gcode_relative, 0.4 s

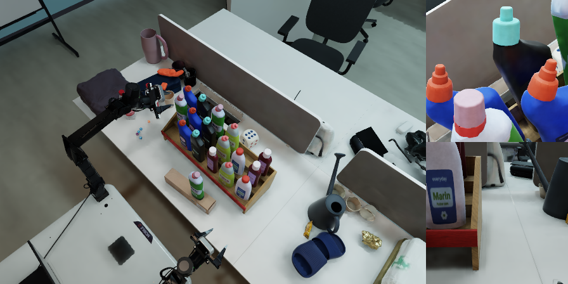R 249 -309 175, 100 -3 -3, -3 -100 2, 88. L 495 267 384, 90 -32 -31, -42 -82 -39, 57. Camera 46 -476 1364, 37 37 -85, 71 -70 1

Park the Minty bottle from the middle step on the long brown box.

T2 G91 G1 X6.4 Y10.2 Z0.3 A0.1 B-0.4 C-0.3 S58.0
